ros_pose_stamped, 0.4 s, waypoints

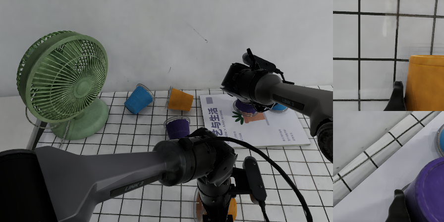R 526 -195 72, 52 -41 -75, -65 -76 -4, 59. L 209 -58 48, 1 -18 -98, -100 1 -1, 59. Camera 13 37 584, 67 2 -74, 0 -100 -3
right_pose: {position: {x: 0.5255, y: -0.1952, z: 0.0722}, orientation: {x: 0.874, y: -0.333, z: 0.337, w: 0.105}}
right_gripper: {position: 0.0592}
left_pose: {position: {x: 0.2091, y: -0.0584, z: 0.0482}, orientation: {x: 0.702, y: -0.706, z: 0.067, w: 0.063}}
left_gripper: {position: 0.0595}

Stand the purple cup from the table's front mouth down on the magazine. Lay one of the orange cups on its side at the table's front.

right_pose: {position: {x: 0.5451, y: -0.1962, z: 0.0741}, orientation: {x: 0.857, y: -0.296, z: 0.399, w: 0.139}}
right_gripper: {position: 0.0417}
left_pose: {position: {x: 0.2019, y: -0.0745, z: 0.0423}, orientation: {x: 0.711, y: -0.697, z: 0.068, w: 0.062}}
left_gripper: {position: 0.0416}
